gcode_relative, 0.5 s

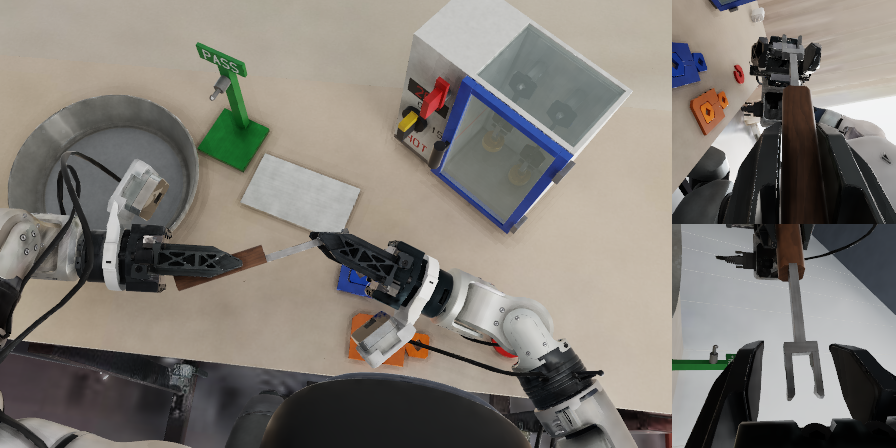R 247 77 155, 18 94 30, -32 -23 92, 41. L 205 160 158, 16 -98 -10, -23 -14 96, 18. Camera 72 32 681, 34 7 -94, 19 -98 0

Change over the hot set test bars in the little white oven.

T1 G91 G1 X-0.4 Y0.2 Z0.5 A0.0 B-0.1 C0.2 S44.9
T2 G91 G1 X0.0 Y0.0 Z0.0 A0.0 B0.0 C0.0 S0.0
